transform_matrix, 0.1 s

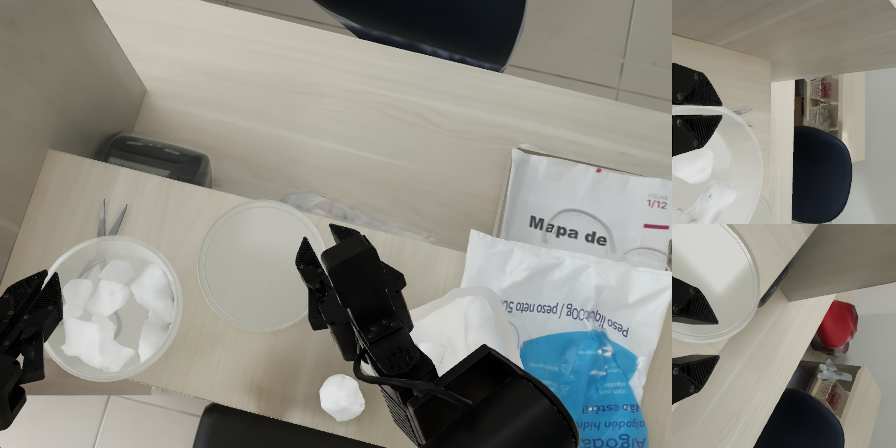R 357 62 48, 57 48 -67, 65 -76 0, 28. L 230 334 94, 79 -1 -61, -1 -100 0, 8. Camera 199 7 898, 21 5 -98, 24 -97 0
right matrix: 0.510 0.647 0.567 0.357 0.436 -0.763 0.478 0.062 0.742 0.003 -0.671 0.048; gripper: 0.028
left matrix: 0.615 -0.008 0.788 0.230 -0.002 -1.000 -0.008 0.334 0.789 0.004 -0.615 0.094; gripper: 0.008

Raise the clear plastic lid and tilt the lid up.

right matrix: 0.511 0.647 0.566 0.360 0.435 -0.763 0.479 0.064 0.741 0.001 -0.671 0.044
left matrix: 0.616 -0.008 0.788 0.230 -0.002 -1.000 -0.008 0.334 0.788 0.004 -0.616 0.094; gripper: 0.000
